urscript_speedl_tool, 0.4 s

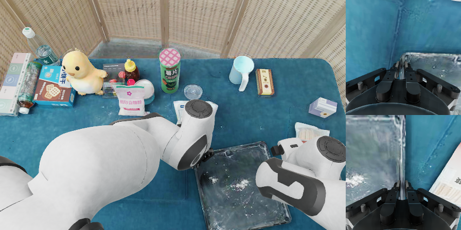R 370 845 84, 2 99 -11, 98 0 18, 10. L 81 846 140, 5 97 -26, 98 0 19, 10. Camera 872, 0 93 36, 100 0 0

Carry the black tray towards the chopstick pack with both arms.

speedl(in_tool([0.000, -0.001, 0.001, -0.01, 0.00, -0.02]), a=5) # right
rq_move(148) # right
speedl(in_tool([0.002, 0.001, 0.000, 0.00, -0.01, -0.01]), a=5) # left
rq_move(147) # left
